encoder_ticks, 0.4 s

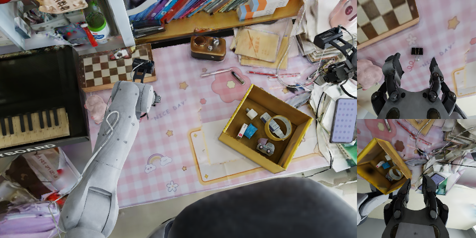R joints -3 -15 12 -85 -5 -4 76, 460 -460 242, 24 7 -97, 26 -97 0, 29. L joints 36 -85 -50 -55 59 7 -68, 569 84 75, 33 -13 -93, -35 -94 0, 70. Camera 191 51 1032, 28 -6 -96, -20 -98 0
2010,1874,2190,1077,1996,2005,2910,29,2461,1076,1479,1422,2718,2130,1274,70

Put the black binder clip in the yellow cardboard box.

2011,1874,2189,1077,1996,2005,2910,29,2454,1060,1482,1468,2719,2115,1297,69
